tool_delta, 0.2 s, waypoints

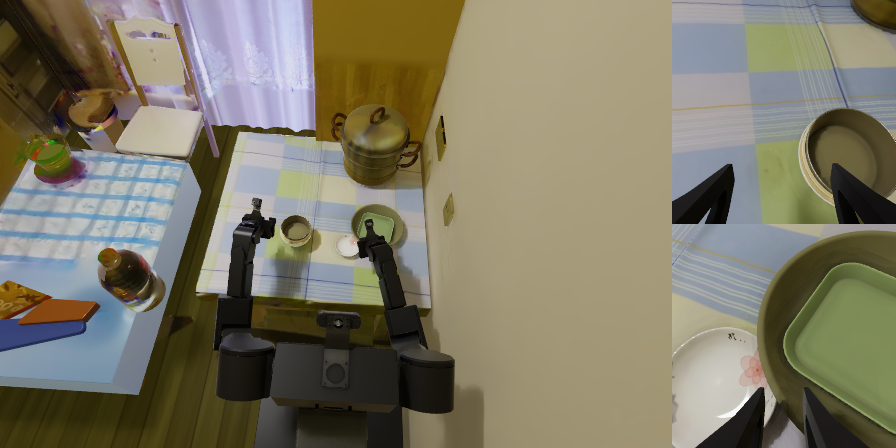R 138 1256 734, -25 67 69, 95 4 31, 23. L -220 1145 750, 22 60 77, 97 -8 -22, 59. Camera 1317, 2 84 54, 100 -3 0

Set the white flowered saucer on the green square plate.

R492466498500503480502 L500500500500500500501
